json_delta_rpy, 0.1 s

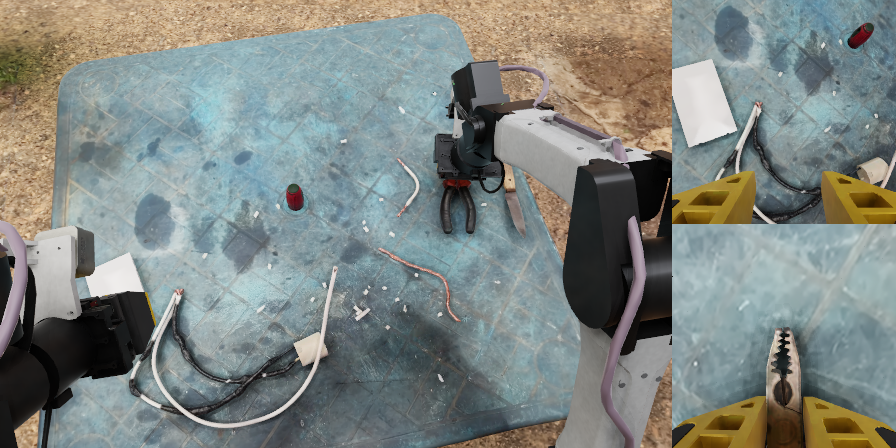R 496 -285 19, 37 -10 -92, -24 -97 1, 16. L 279 194 221, 58 -22 -79, -9 -97 21, 32. Camera 99 3 698, 44 -9 -90, -20 -98 0

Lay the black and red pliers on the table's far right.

{"right": {"grip": 0.00}}
